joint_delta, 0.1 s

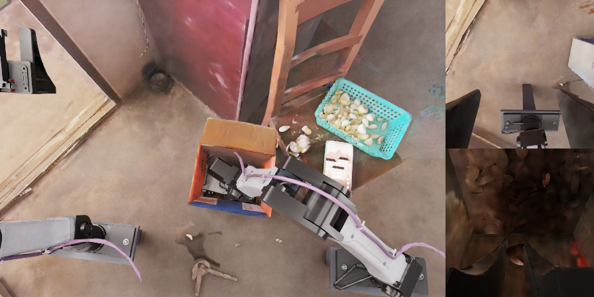R joints 63 149 80 -17 -2 -26, 182 -34 -189, 0 7 -100, 100 -3 0, 17. L joints 11 86 110 -87 5 9, 280 407 309, 46 0 -89, 1 -100 1, 87. Camera 67 -1 735, 27 7 -96, 10 -99 -4

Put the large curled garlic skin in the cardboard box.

R500503497498488511509
